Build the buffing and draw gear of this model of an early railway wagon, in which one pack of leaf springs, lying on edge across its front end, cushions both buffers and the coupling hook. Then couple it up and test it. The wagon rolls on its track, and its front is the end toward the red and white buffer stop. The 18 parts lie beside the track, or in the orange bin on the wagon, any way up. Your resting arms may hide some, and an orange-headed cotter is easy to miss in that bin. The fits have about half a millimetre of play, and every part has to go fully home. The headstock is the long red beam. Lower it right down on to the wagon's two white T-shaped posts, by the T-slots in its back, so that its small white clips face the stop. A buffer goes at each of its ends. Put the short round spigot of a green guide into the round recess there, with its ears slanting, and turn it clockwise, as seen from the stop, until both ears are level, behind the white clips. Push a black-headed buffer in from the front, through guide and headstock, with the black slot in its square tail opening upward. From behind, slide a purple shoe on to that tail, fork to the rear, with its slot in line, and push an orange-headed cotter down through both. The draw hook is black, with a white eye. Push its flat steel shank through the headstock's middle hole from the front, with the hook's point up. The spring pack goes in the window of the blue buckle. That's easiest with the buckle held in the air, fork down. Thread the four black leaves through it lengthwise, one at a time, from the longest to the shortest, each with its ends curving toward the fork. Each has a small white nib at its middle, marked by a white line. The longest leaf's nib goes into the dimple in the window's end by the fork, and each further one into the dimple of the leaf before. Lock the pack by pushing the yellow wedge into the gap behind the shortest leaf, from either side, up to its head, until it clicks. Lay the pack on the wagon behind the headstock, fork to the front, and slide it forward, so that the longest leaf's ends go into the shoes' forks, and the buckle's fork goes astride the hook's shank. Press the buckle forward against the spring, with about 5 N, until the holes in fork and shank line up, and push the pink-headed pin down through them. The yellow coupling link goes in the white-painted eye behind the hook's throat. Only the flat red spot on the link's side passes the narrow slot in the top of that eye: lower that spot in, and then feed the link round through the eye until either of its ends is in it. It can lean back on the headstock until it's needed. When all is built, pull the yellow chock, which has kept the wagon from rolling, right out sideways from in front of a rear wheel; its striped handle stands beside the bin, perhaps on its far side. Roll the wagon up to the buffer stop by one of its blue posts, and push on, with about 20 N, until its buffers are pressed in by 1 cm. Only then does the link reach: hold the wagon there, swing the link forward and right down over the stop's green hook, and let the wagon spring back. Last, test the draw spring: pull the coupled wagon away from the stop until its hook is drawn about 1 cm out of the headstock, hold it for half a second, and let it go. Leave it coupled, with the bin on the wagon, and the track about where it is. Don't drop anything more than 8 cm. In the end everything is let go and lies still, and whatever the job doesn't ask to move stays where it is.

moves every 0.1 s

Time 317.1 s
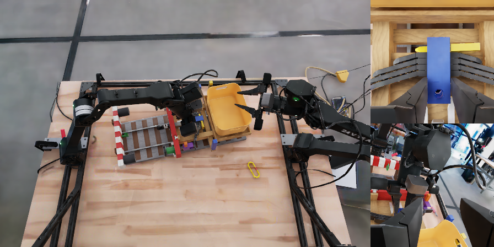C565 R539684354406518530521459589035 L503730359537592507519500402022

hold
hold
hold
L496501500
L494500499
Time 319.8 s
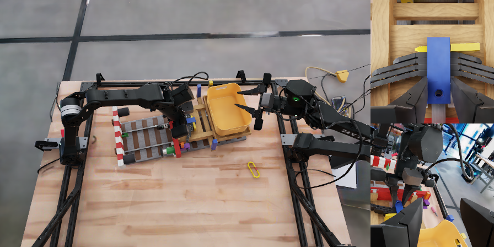C565 R539684354406518530521459589035 L495730357538592507519500402022

L500500500500500500512
L500500500500500500510
hold
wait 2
L498494499
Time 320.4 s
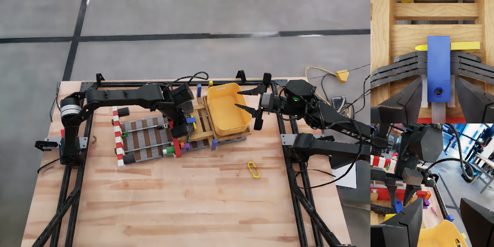C565 R539684354406518530521459589035 L495730357537592507519500402032

L495489498
L494486499
L495486499
L495486499
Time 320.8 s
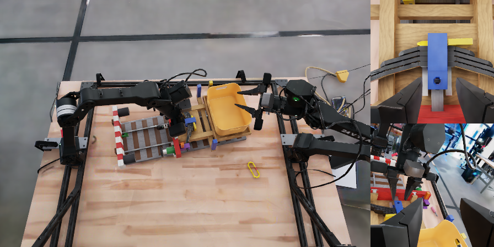C565 R539684354406518530521459589035 L493725357537592507519500402032

L494487499
L497492500
L500497500
hold
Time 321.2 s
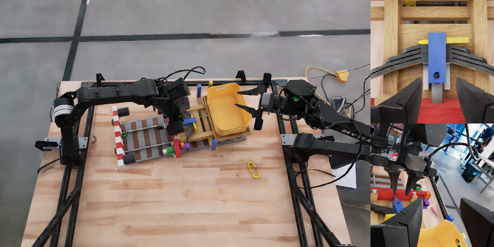C565 R539684354406518530521459589035 L492722357538592507519500402032

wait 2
L499499501500498500500
L498498505499494500500
L495497511497489500500
L492494517495483499500
L489494521494478498500
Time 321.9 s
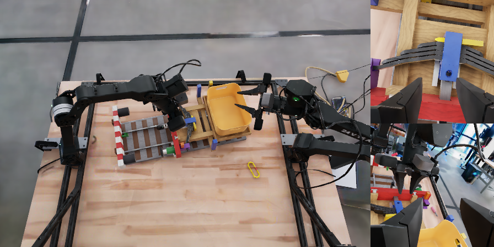C565 R539684354406518530521459589035 L489721362537593509536495407032

L487492525494474497500
L485492527493471497500
L483491529492469496500
L481492530492467496500
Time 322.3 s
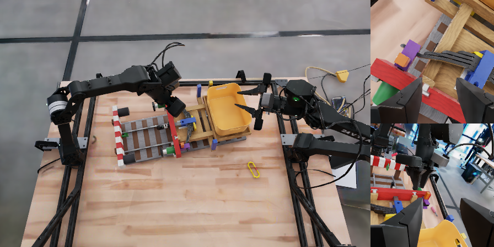C565 R539684354406518530521459589035 L483717373536592515570485430032

L479491530492466495500
L478490530492465494500
L478490528492466494500
L478491526493468494500
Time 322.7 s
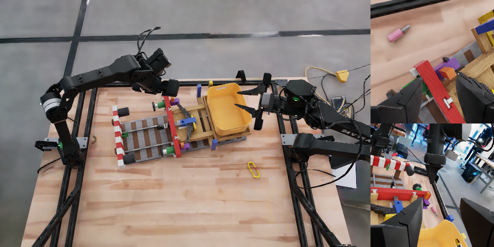C565 R539684354406518530521459589035 L475714384533592522592473472032

L479492524494470494500
L480493521494472494500
L482494517495476495500
L485495513496481496500
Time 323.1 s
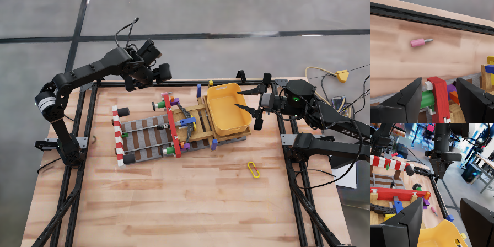C565 R539684354406518530521459589035 L467711392530591528594466509032

L488496510497486497500
L493497506498491498500
L497499503499496499500
L500499500
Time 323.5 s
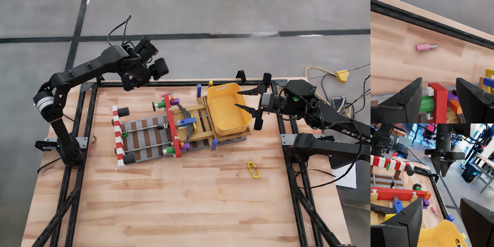C565 R539684354406518530521459589035 L465710394529591529591464520032

L500500500
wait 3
L501503501500500501500
L506511506499499504500
L511523512498497509500
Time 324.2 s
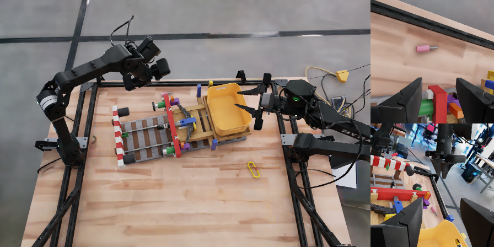C565 R539684354406518530521459589035 L466713396526592528592468521032

L516534515497496512500
L517542516497495514500
L516548515497495515500
L514549513497496515500
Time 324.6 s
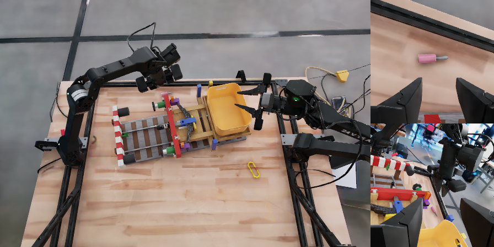C565 R539684354406518530521459589035 L473730402506597525595487528032

L510547510497497514500
L506538507498498511500
L503524504500498507500
L501510501500499503500
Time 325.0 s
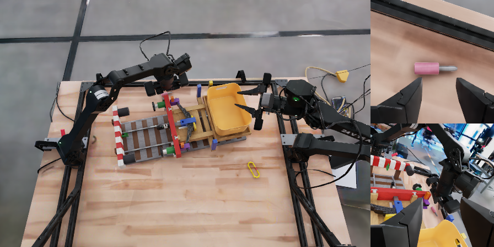C565 R539684354406518530521459589035 L475743404492597523595500530032

hold
hold
hold
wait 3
L500503501500500500519
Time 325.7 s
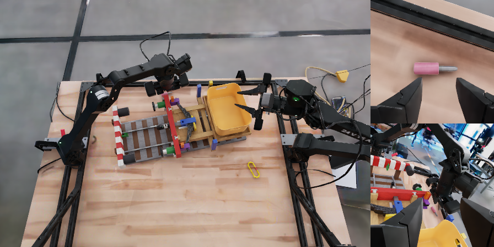C565 R539684354406518530521459589035 L475743404492597523595501531036

L499505502500500500519
L499507502500500500531
L499508501500500500521
L499510502500501500515
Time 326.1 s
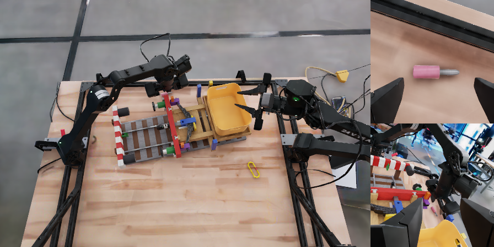C565 R539684354406518530521459589035 L475746405492597523595500531069

L498514503
L498515503
L498514503
L500511502
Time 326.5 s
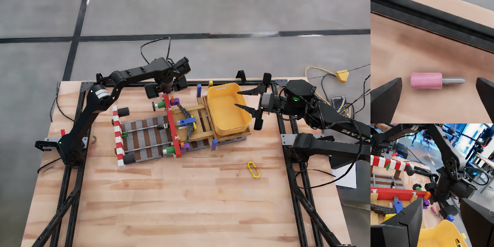C565 R539684354406518530521459589035 L474751406492597523595500530072

L500509502
L500505501
L500503500
hold
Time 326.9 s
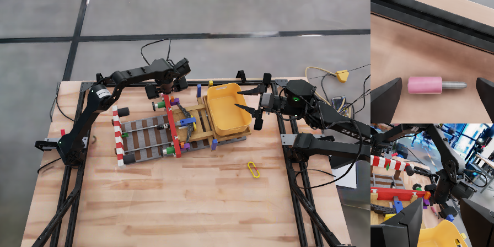C565 R539684354406518530521459589035 L474753407492597523595500530072

hold
L500500500500500500460
L500500499500500500460
L500500500500500500460
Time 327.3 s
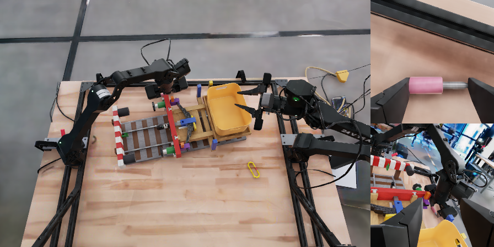C565 R539684354406518530521459589035 L474753407492597523595500530055

L500500500500500500460
L500500500500500500460
L500500500500500500460
L500497500
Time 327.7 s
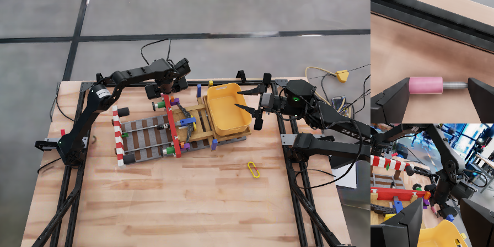C565 R539684354406518530521459589035 L474753407492597523595500530055

L500495500
L499489500
L499486500
L500488500
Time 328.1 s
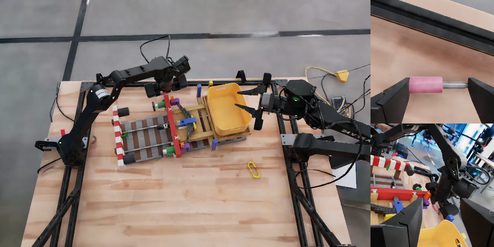C565 R539684354406518530521459589035 L474749407492597523595500530055

L500488500
L500487499
L500484500
L500488499
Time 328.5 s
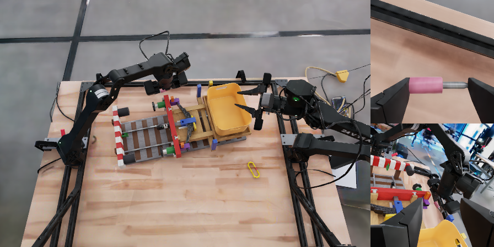C565 R539684354406518530521459589035 L474744407492597523595500530055

L500494499
hold
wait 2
L503496498500502500490
L511487492501507497490
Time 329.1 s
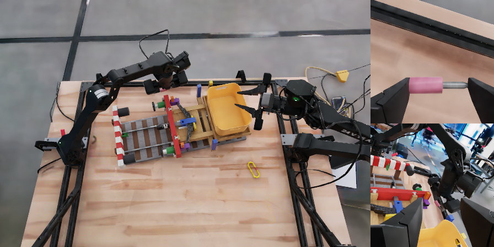C565 R539684354406518530521459589035 L475742406493597524596500528055

L521472482501516494490
L529458472502524491490
L534446463504530489490
L535437454506535487490
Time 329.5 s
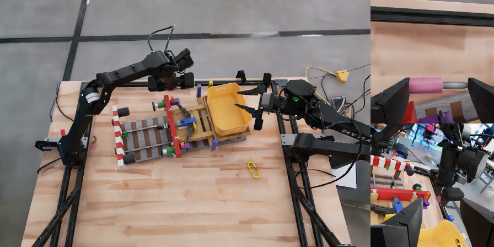C565 R539684354406518530521459589035 L486725394515596526599486494055

L533430446508538486490
L527426441509540485490
L520425437511540485490
L512427436512539484490
